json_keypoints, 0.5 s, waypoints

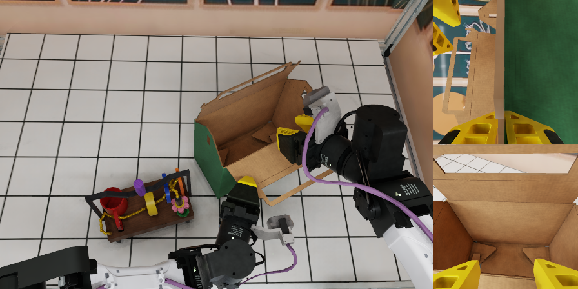R 327 -181 262, 71 51 -48, 56 -83 -5, 40. L 244 -102 194, 95 -30 -5, -6 -2 -100, 3. Camera 1 -4 859, 44 -5 -90, -3 -100 5
{"right": {"points": [241.1, -242.2, 319.3, 310.1, -156.2, 263.2, 343.7, -205.9, 260.3]}, "left": {"points": [129.4, -66.5, 199.7, 243.2, -102.2, 182.3, 244.5, -101.8, 204.9]}}

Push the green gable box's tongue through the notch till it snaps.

{"right": {"points": [286.6, -183.6, 294.6, 369.7, -105.0, 247.5, 398.0, -158.1, 247.4]}, "left": {"points": [129.2, -66.3, 198.1, 243.2, -101.2, 181.2, 244.4, -101.2, 201.2]}}
